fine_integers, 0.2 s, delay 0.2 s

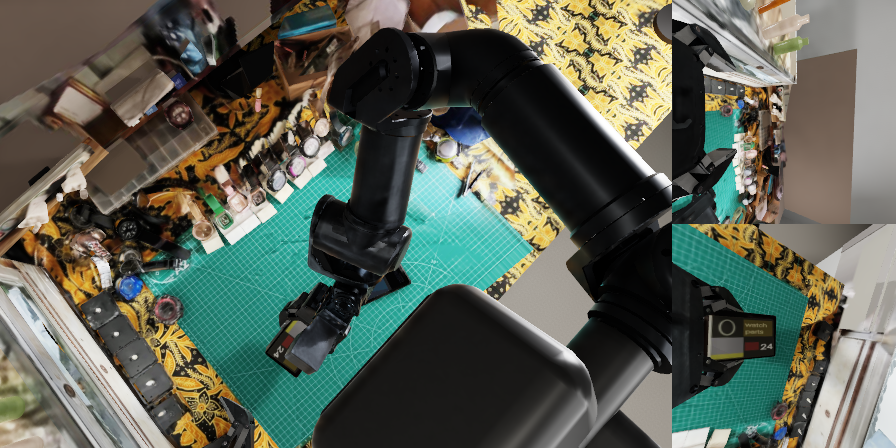R 218 45 67, 7 55 -83, 98 12 16, 68. L 248 224 276, 94 -17 -28, -17 -98 1, 107. Camera 176 6 1048, 14 -14 -98, -72 -70 0
21764,4537,6679,-17646,-21012,-6927,6796,24782,22356,27611,24225,-2032,18090,10660

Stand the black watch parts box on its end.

24095,3406,7152,-14077,-23906,-6282,2736,24782,22356,27611,24225,-2032,18090,10660
